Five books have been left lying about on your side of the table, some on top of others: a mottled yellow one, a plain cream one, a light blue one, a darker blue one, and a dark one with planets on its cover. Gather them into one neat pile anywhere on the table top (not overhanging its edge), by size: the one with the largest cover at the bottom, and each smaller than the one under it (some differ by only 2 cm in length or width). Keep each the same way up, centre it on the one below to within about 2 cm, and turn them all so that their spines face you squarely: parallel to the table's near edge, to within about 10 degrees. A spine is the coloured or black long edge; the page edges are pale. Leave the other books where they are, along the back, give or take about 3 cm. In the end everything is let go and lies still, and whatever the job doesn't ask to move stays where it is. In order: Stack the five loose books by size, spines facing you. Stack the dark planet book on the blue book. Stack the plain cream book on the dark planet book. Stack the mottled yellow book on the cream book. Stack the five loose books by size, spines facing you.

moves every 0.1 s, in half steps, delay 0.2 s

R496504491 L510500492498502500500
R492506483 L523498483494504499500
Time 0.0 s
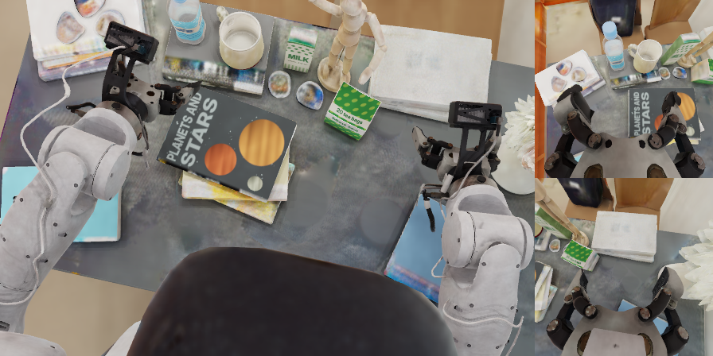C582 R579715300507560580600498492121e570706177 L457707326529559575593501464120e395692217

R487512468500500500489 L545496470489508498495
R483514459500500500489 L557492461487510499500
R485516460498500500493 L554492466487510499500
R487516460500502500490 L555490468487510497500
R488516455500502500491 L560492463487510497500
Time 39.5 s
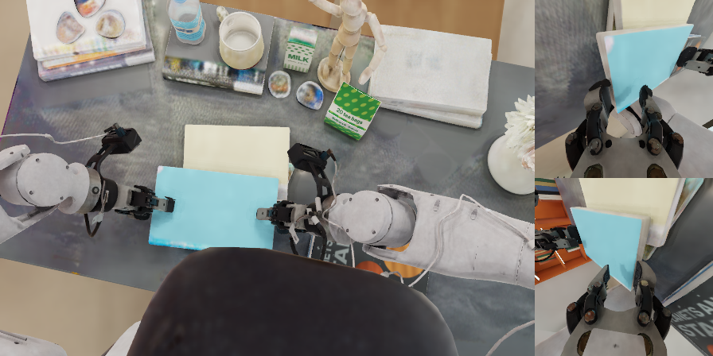C582 R500737264433573511573568494045e604647237 L452739270561579493579439494046e366648226

R485486497e461444539 L523486493500502492500
R485486499e458444535 L523486493500502492500
R485486499e454446534 L523486493500502492500
R485484499e451448531 L523486493500502492500
R485484499e449450529 L523486493498502492500
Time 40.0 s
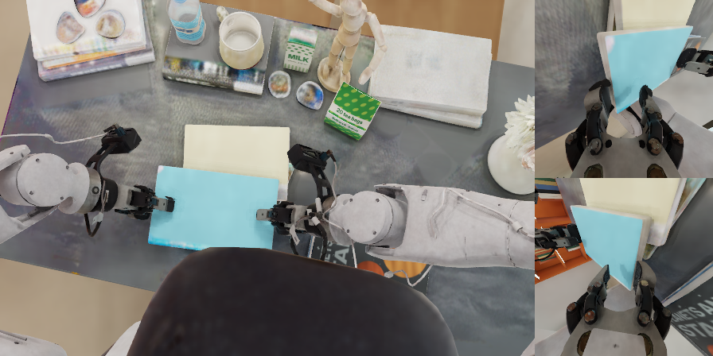C582 R500737264432573510572569494045e595634246 L452739270561579494579439494046e366648226

R485486499e444452526 L523486493499504494500
R485486499e442454525 L523486493501502494500
R486486501e439458521 L523488495500502492500
R485486499e436460518 L521488492498502492500
R485488499e434464516 L521488492498502492500
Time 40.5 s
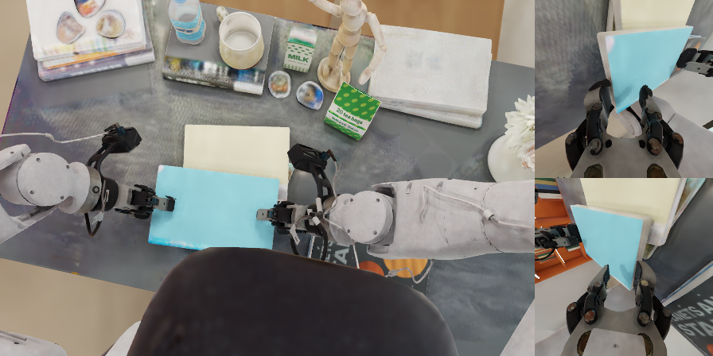C582 R500737264432573510572569495045e582623252 L452739270561579494579439493046e366648226

R484488499e445472512 L521486493501502494500
R484488499 L521486493501502494500
R484488499 L521488493500502492500
R484488501 L521488493498502492500
R484486501 L521488493499502494500
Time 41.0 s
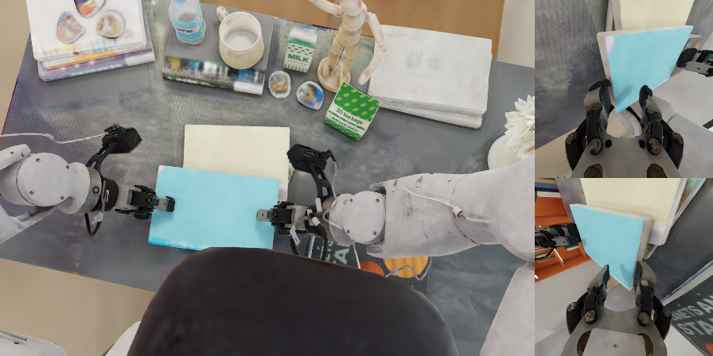C582 R500737264432573510573568495045e572618255 L452739270561579493579439493046e366648226

R484486501 L521488493501502494500
R484486501 L521488493501502494500
R482488500 L519488494501502494500
R482488500 L519488492501502494500
R482488502 L519488492499502494500
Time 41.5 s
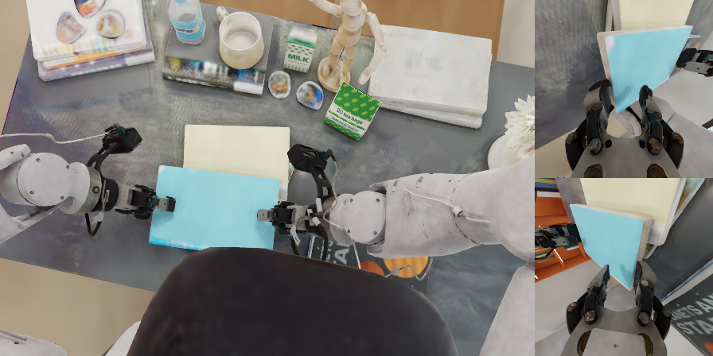C582 R501737264432573510573568495045e572618255 L452739270561579493579439494046e366649226

R484486501 L521488493499502494500
R484486501 L521488493499502494500
R482488502 L520488496501502494500
R482488502 L520488496501502494500
R482488502 L520488496501502494500
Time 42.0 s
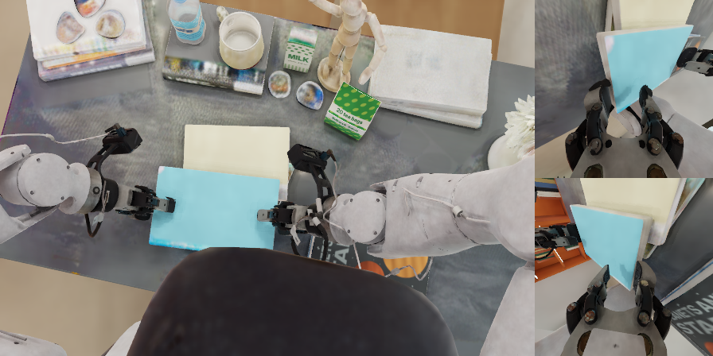C582 R501737264432573510573568495045e572617254 L452739270561579493579439494046e366650226

R496486499501500504500 L533488493500502492500
R507488496 L545488492500504492500
R532488489500502500500 L570488485500504492500
R550488487500502498500 L588486481500504492500
R541488489 L580484483500506492500
R541490491502502500500 L580484483500506492500
R548490486500504500500 L586486482498506492500
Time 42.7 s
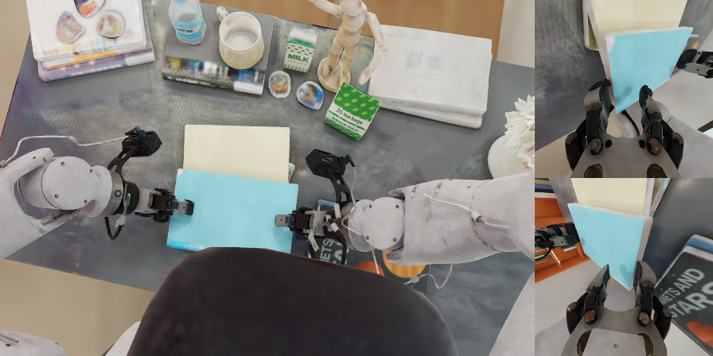C582 R511737261436576510576565494045e576614252 L463739268561579492578438492046e369659226

R550490485500504498500 L587484477498506490500
R550490485500504498500 L587482477500506490500
R552490483500502500500 L591484475500506492500
R550490483500502500500 L587484475500506492500
R550490483500504498500 L587482475500508492500
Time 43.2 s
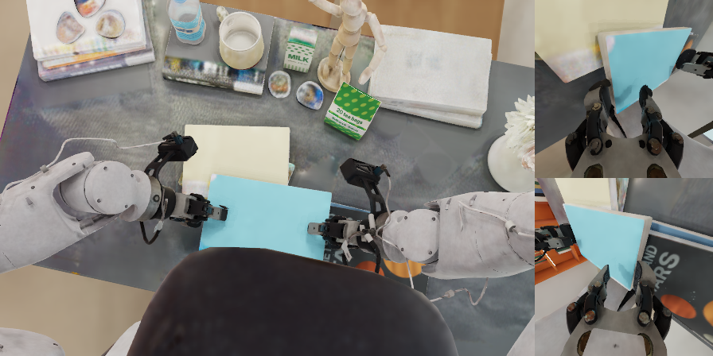C582 R527737256440579512579561491045e581610249 L480739265562578491577437491046e377671229

R551490481500504498500 L588484473498508492500
R548492484500502500500 L584484474498506492500e551550510
R546492484500502500500 L584486472498506492500e553548507
R551490481500504498500 L588484471498506492500
R545490480 L584484470498508492500
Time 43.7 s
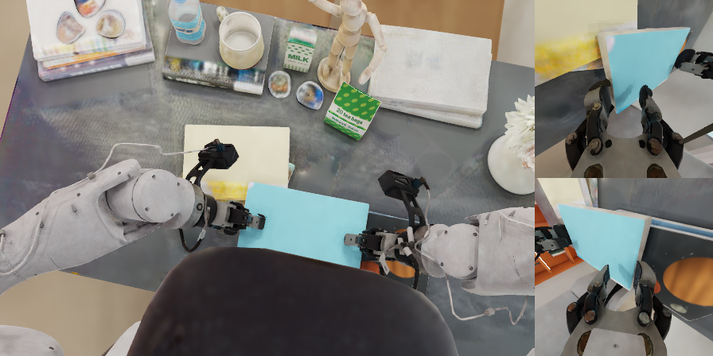C582 R544737252445583512582556489045e586607245 L497739262563577490576436489046e388682232

R545492480500504500500 L582484470500508492500
R549492479502504500500 L586486470500506492500
R545492482502504500500 L582484470498506492500
R535492482500502500500 L572484472499506494500
R524492489500502502500 L561484477501506494500
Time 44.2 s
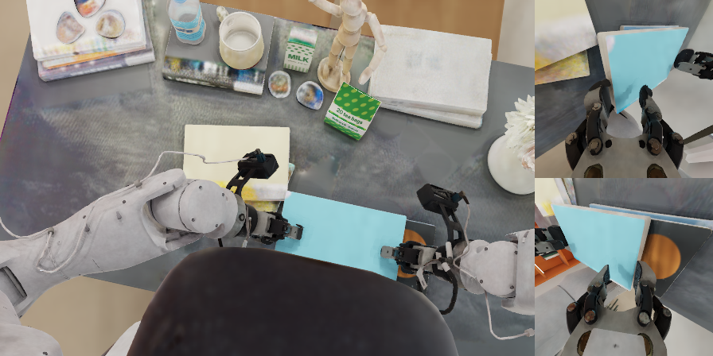C582 R560737245451586514585551486045e591605241 L514739257564576487575435488046e400690235

R517492494 L555484478501506494500
R511492496501502504500 L547484480499506494500
R505492497 L541484481499506494500
R498492498 L533486483499504494500e525512493
R494494501501500504500 L529488484499504494500e522512489
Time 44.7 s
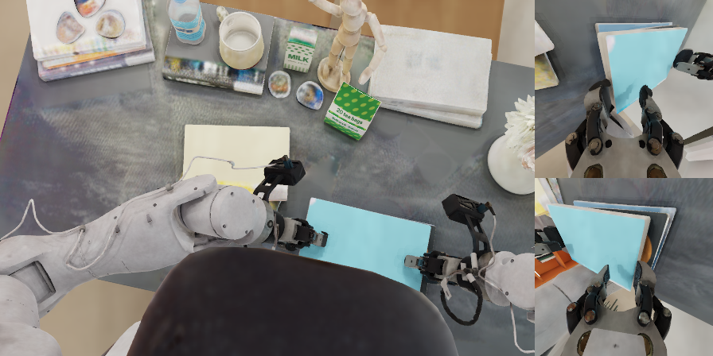C582 R569737242454588514586548484045e593604239 L523739254564576486574435486046e408694237

R494496501 L527488484499504494500
R494498501 L529488484499504494500
R494498499 L529490484499504494500
R492498500 L527490484501504494500
R488496502 L522488487501504494500
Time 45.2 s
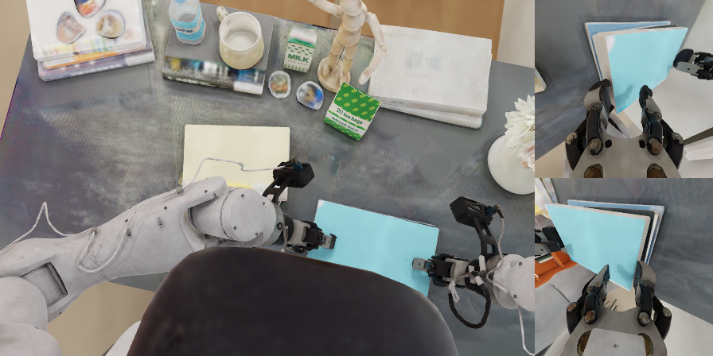C582 R572738241455588514587547483045e594605238 L526740253564575485574434486046e411695236

R484494503 L518486488501504494500
R482494504 L516484488499504494500
R480494504 L516484486499504494500
R480494504 L516484488499504494500
R480494504 L516484488499504494500
R480494504 L516484488501504494500
R480494504 L516484488501504494500
R480494504 L516484488
R480494504 L516484488
R480494504 L516484488
R480494504 L516484488
R480494504 L516484488
R482496502501498506500 L515486483499502496514
R482500500501496506500 L514490479499500496500
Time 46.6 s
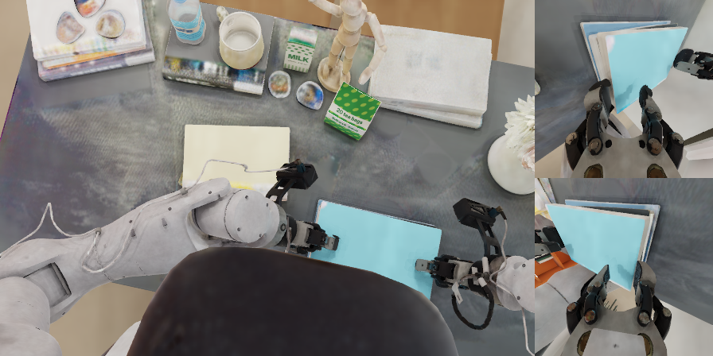C582 R573738241455588514587547483045e594605238 L527740253564575486574434486046e412696236

R484502501501496506507 L510494479
R489504504501498504507 L505496487499500496493
R495498503501500504516 L502490491501500496504
R500494502502500502511 L497486495501502496505
R504488501502500500516 L496484499500502498514
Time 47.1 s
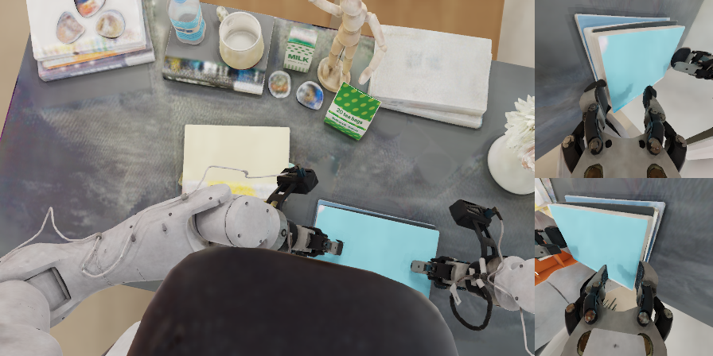C582 R571739240452587513586549485056e594606238 L527740251566574486573433487059e412696234

R508482500500500500511 L491490504500500500510
R487478505502498500506 L481492514502498500506
R468476511 L468496523
R443484518506496499500 L454500532500496500500e468492486
R433494522508494498500 L445500540e464488483
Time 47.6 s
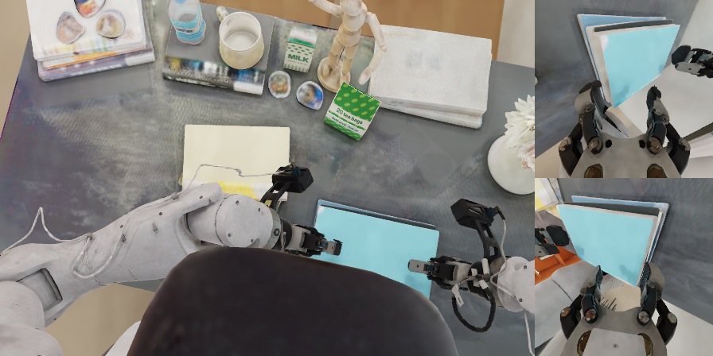C582 R569735241452587514586549486071e593603238 L523738252566573486572432486072e408695234

R436498518506496501500 L451500537500494500500
R439498519504496501500 L451500537500494500500
R434500524506496501500 L444498536500496500500
R434498524506494501500 L445500538500494502500
R436498524504494501500 L447500538
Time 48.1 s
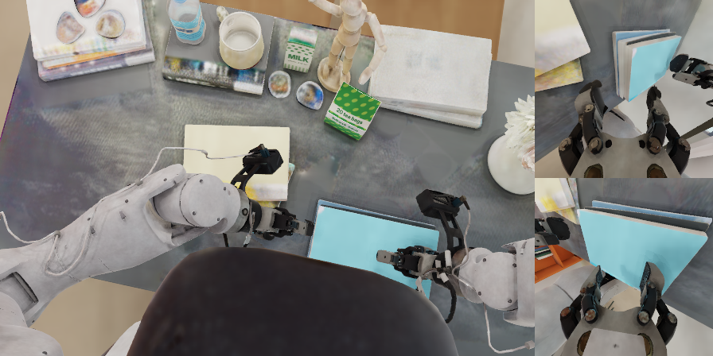C582 R554734247453586518587549492071e587601241 L510738262567573488572432489072e399691231

R435500532506494499500 L447500538500496500500
R436500534506496499500 L445502540
R438498536506496501500 L445502538500494502500
R440498543506494501500 L445502538500494502500
R439500550506494501500 L445502538502496500500
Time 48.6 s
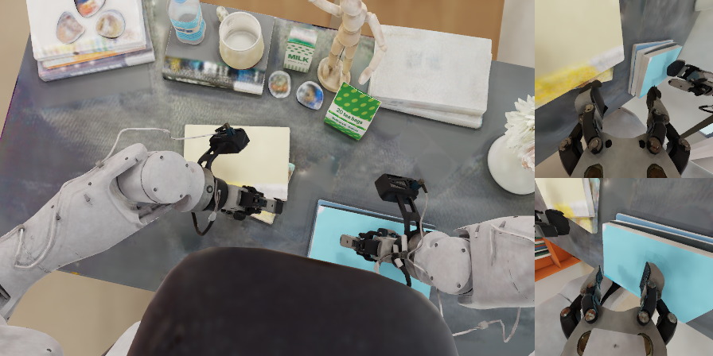C582 R538734254453586519587549497071e580603245 L497737271567573491573432492072e391686231

R441500551506494501500 L445502538502496500500
R444500553506496501500 L444502536500494502500
R445498557508496498500 L448502536
R463498538506496499500 L466502524
R463498538504496501500 L467502526500496500500e494496493
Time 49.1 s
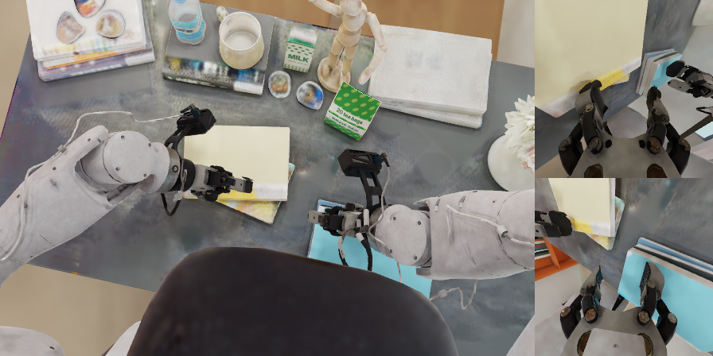C582 R524734266452585522588548503071e574604249 L484737280568573493573432494072e385681230

R459502550504498499500 L459498529e492494493
R450498562506496501500 L450502535500494500500
R464498542504496501500 L466502524
R470502541504498501500 L470502521
R468504542504498499500 L470500521500498500500
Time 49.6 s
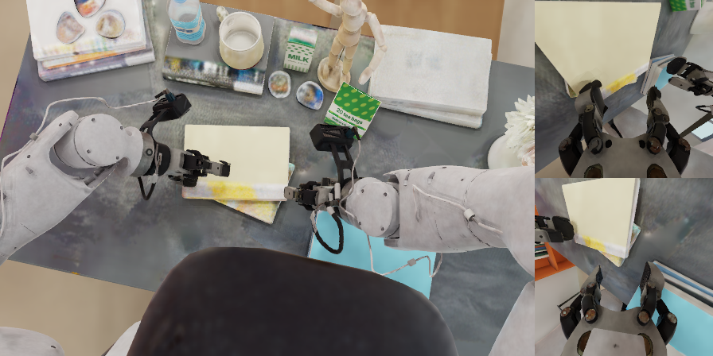C582 R515734277451584524587548508071e568607252 L474738287568573495573432496072e383679229

R466502544 L467500526
R473502534504498499500 L476498520
R480502529 L481500516500498500500
R487502517 L488498513
R491504514 L491498508
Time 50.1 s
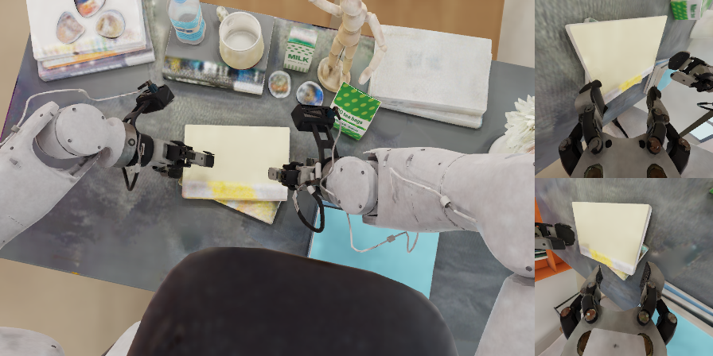C582 R508735285452584525587547510071e564610254 L468738291568573496573432497072e381677229

R491508514502500502500 L491498508
R489508515 L491498508
R491506514 L492498510
R491506514 L494498509500498502500
R493506514502498500500 L494498509
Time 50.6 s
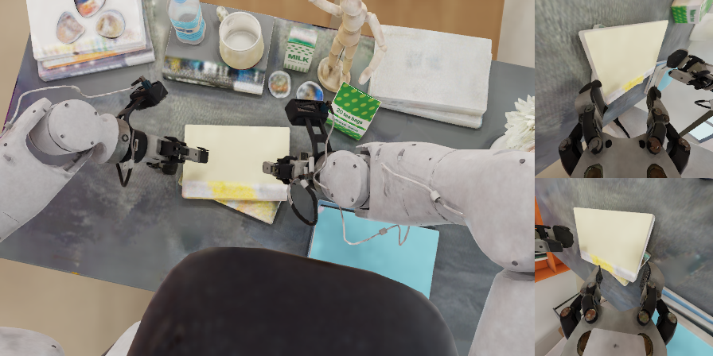C582 R506737288451583526587548511071e563612255 L465738292568573496573432498072e381676230

R494506509 L495498507
R495502507 L497498505
R497500505 L498498502
R499498504
hold
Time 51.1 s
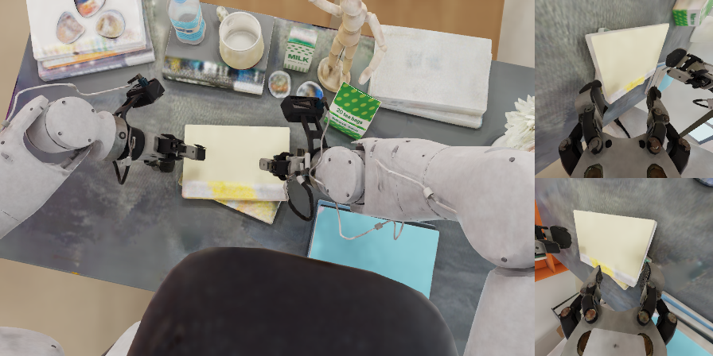C582 R505738289451583526587548512071e562614256 L464738293567574497574433498072e381676230

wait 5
R500508502 L500506502
R498516502 L499514504
R500530500 L500530502
R502540498 L502540500
R498532498500502498494 L507532496500500498494
R494520499500500498494 L510520498500500500494
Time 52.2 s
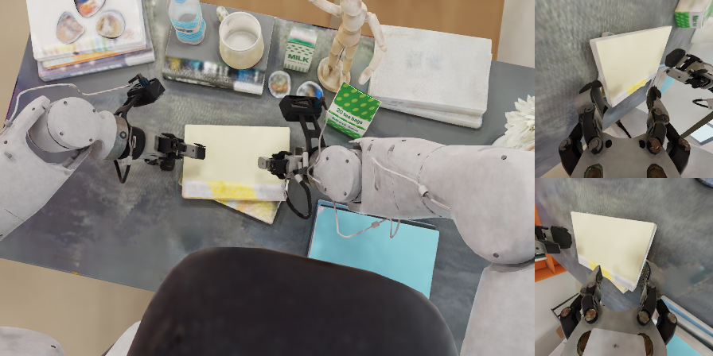C582 R505743290451583526587548512071e561617257 L464742294567574497574432498072e382677230

R492510502500500500485 L509512496500500500485
R494506499500500500488 L507508496498500500488
R496502499500500500482 L503504497498500500482
R493500497500498502487 L505502497500500500487
R489484496499498504489 L509486496500500498489
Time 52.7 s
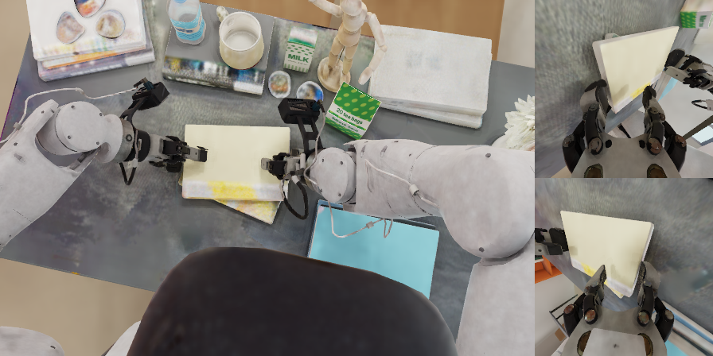C582 R505746291453584527588546511053e560619257 L465745294567574497574433498053e383679230

R485466495499498504494 L513470493499500496494
R499440484 L529444482499502496500
R510422469501500506500 L541428471499504496500
R524438458501502506500 L556440457501508494500
R530460451501502506500 L563462452500508492500
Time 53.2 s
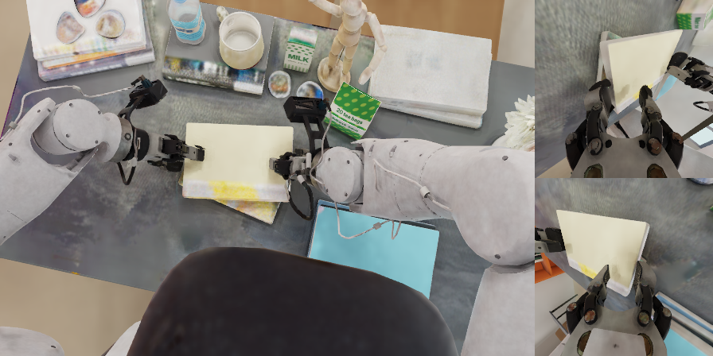C582 R509737288454585527589545510045e563613255 L467737292566575498575434499046e382678230

R533472446499502504500 L566476445498508492500
R535482445499502504500 L568484445498508492500
R538488447501502506500 L570490444499508494500
R537492445499502506500 L570492444498508492500
R540494447499504504500 L572492444498508492500e529532490
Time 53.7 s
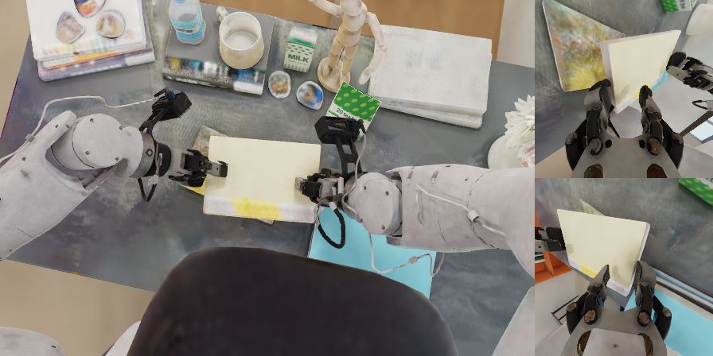C582 R521732276455584529589545507045e570604249 L480732283568573495573432496046e383679229

R540494447 L572492446498508492500e533534491
R538494447499502504500 L572490444496508493500
R538492449499504506500 L570490446496508493500
R541492450499504506500 L573490448498508492500
R539494453499504506500 L571488450498508492500
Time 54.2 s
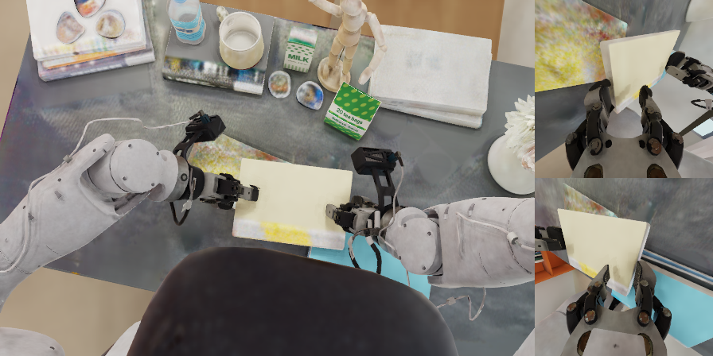C582 R535732264456584531589545504045e577601246 L494733272569572492572430493046e390686228

R541494454499504504500 L574488452498508492500
R543494452499504504500 L576488451498508492500
R538494455499504506500 L570486454498508492500
R538494455497504507500 L570486454498508492500
R541494454499504506500 L574488456498508492500
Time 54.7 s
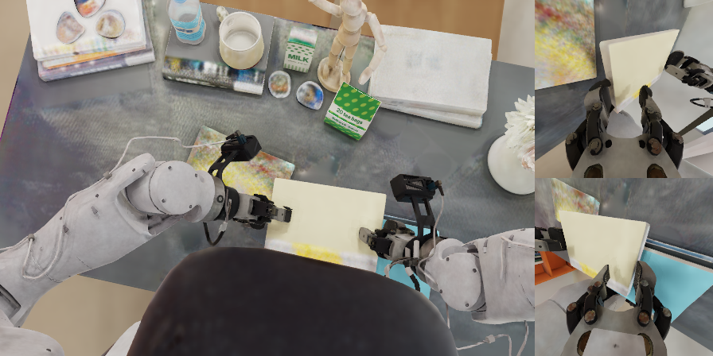C582 R550732254458584533589545500045e584601242 L508733263571570489569429491046e398691228

R538494457499504506500 L570490456499508494500
R529494463497504507500 L562490462499508494500
R520494471499502506500 L553488468499506494500
R513494477 L545488472499506494500e535516493
R508494480499502506500 L539488473499506494500e531514491
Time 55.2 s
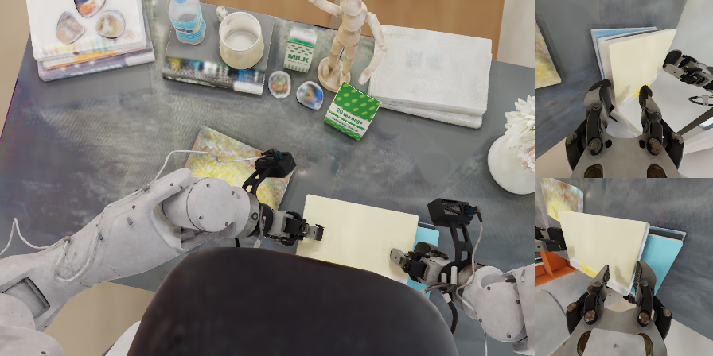C582 R562732246459585534589545497045e590601238 L521732256571569486568427488046e406696229

R503492483499502506500 L533490474497504495500
R498492488499500506500 L528492478499504494500
R494496491501500506500 L524494480499504496500
R492498491501500506500 L523494481499504496500
R492500490499500506500 L524494480497504497500
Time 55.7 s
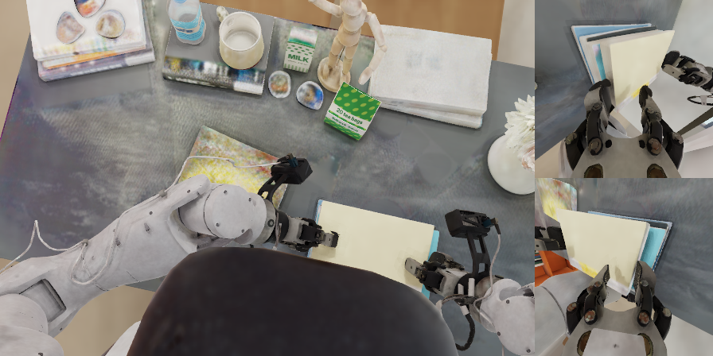C582 R568732242460585535589545495045e593602237 L527732254572568486567427487046e411698229

R494500489499498506500 L524494480497504495500
R492500491499498506500 L523494481499504494500
R486498493499500506500 L517492484499504496500
R483496495499500506500 L513492485
R481494496499498506500 L511490485
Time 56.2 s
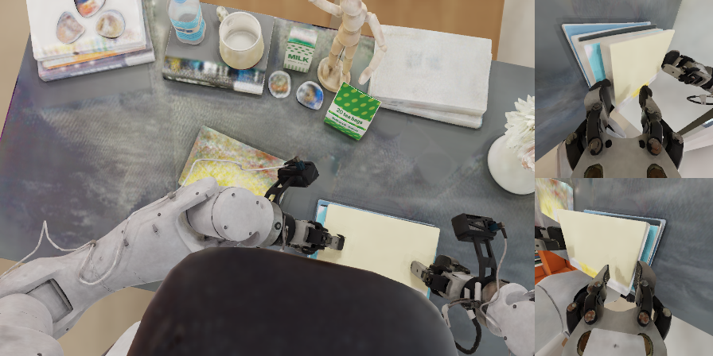C582 R570733241460585535589544495045e594603236 L529733253572567485566426487046e413698229

R481494496499498506500 L511490485
R481494496499498506500 L512490487
R481494496499498506500 L512490487
R481494498499498506500 L512490487
R481494498499498506500 L512490487
R481494498501500506500 L512490487
R481494498501500506500 L512490487
R481494496499498506500 L512490487
R480494494499498506500 L512490487
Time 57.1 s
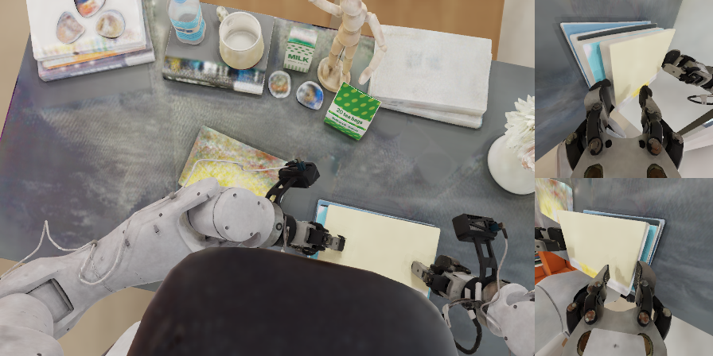C582 R570733241460585535589544495045e595603236 L529733253572568484566426487046e413698229

R478494494499498506500 L512490487
R479494496499498506500 L512490487
R479494496499498506500 L512490487
R478498494499498506500 L509494486
R478502492500498508500 L509498484
R478506492500498508505 L506502482499502496505
R476508495499496506505 L506504482499500496505
R481502496501498506513 L503498485499502496512
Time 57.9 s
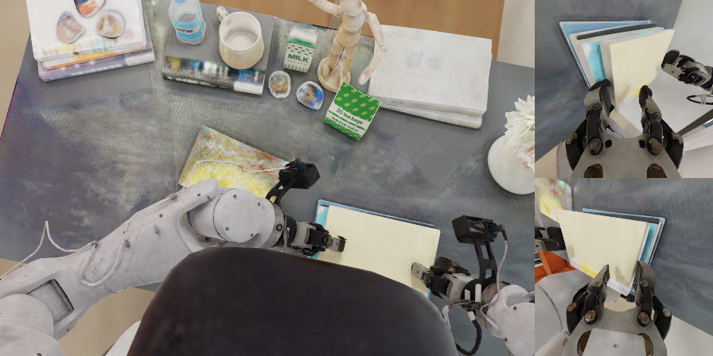C582 R570735240459584535589545495047e595604236 L529734252572567485566426487047e413698228

R489496496501498504509 L499490488500502498509
R495490495498500502516 L496488493498502498516
R503488493498500500512 L491492496498500500512
R498472498500500500509 L487496505500500500509
R490458502498502500500 L483498508
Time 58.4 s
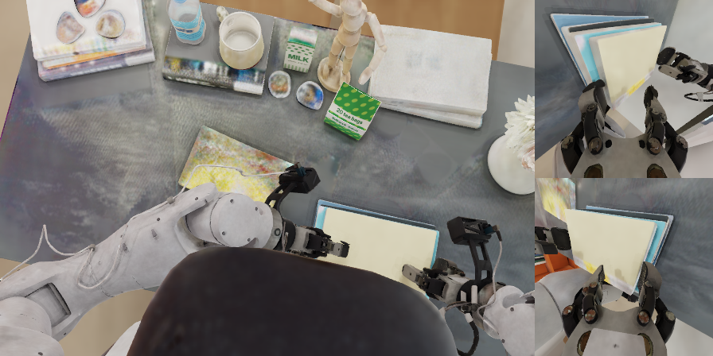C582 R568734240457584534588547496069e594603236 L529732250574566484564425487068e411698227

R467462517 L466502524500502502500
R449474531496504499500 L448502536501504504500
R450484525 L456502536
R448492523498502500500 L456502536501502504500e480490504
R441498529496504499500 L449500537500506502500e477488507
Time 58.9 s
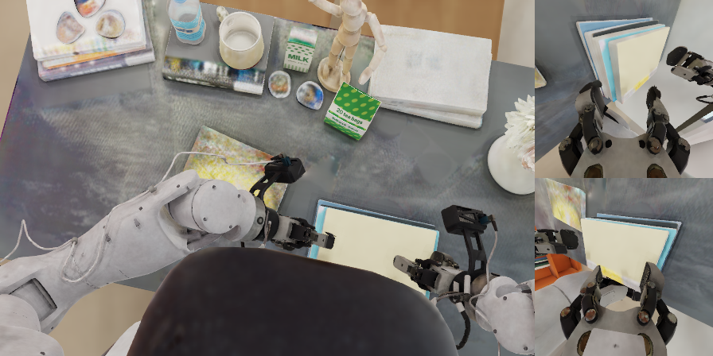C582 R561727245458584533588547492071e587596237 L521732256572567483565426485071e406696229

R429498533494502501500 L441504547501504504500
R429498533494502501500 L439504548
R432498535496504501500 L439502550503504503500
R432498535496502501500 L439504548503504503500
R434500535496502501500 L441504547501504504500
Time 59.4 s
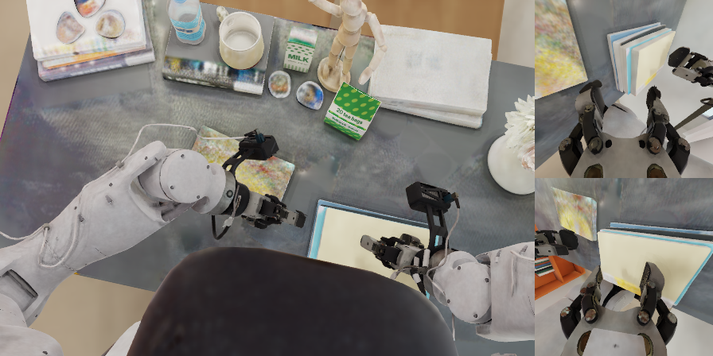C582 R546727253461586532588545485071e579594240 L507732266570568479566427481071e400691232

R432500537496504501500 L439504548501504504500
R432500535496504501500 L439502550501502504500
R432502535496502501500 L441504547501502504500
R434504536494502501500 L441506547503504503500
R434506536496504501500 L441506547501504504500e475468526
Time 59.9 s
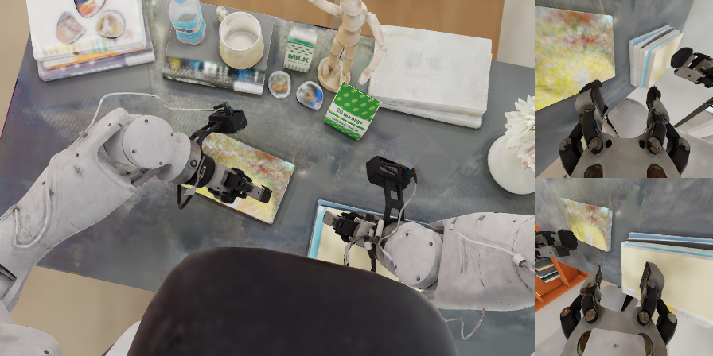C582 R530727262463588530587544479071e572596244 L492733276567570476566429478071e394686236

R436518536496504501500 L442512545501502504500e477466527
R439532531496502501500 L441522541501504506500
R441538531496502499500 L445526538501504504500
R461526517 L467518526
R466526515498502500500 L472518520500500502500e491480516
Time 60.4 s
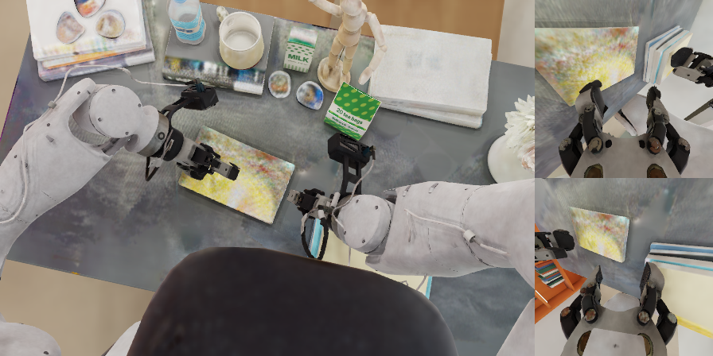C582 R515732272465589528587542474071e566602249 L478736287565572475567430474071e389680241

R469534517496504501500 L470518521500502502500e490478521
R467532517 L464522524
R472528512 L475518518498502502500
R477522509498500500500 L480516512
R485516505 L487510507e495484515
